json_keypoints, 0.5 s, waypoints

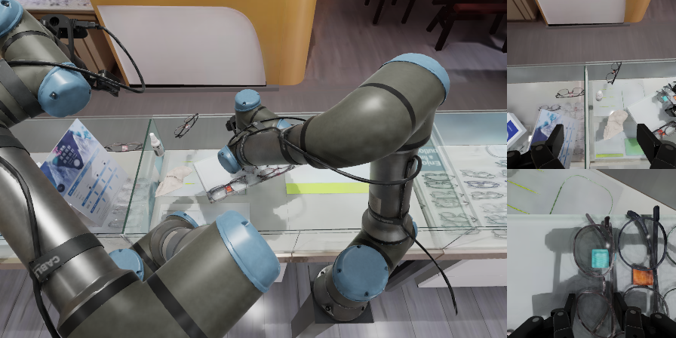R 450 -20 14, 0 0 -100, 44 -90 0, 50. L 380 343 420, 49 -1 -87, -2 -100 0, 88. Camera -196 -28 916, 57 -1 -82, -2 -100 0
{"right": {"points": [450.6, -20.0, 134.0, 435.0, 11.3, 14.0, 465.9, -51.3, 14.0]}, "left": {"points": [321.3, 343.3, 524.8, 378.5, 288.8, 419.6, 380.7, 396.4, 420.1]}}

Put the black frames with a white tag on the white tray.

{"right": {"points": [450.6, -20.1, 179.3, 435.0, 11.1, 59.3, 465.9, -51.5, 59.3]}}
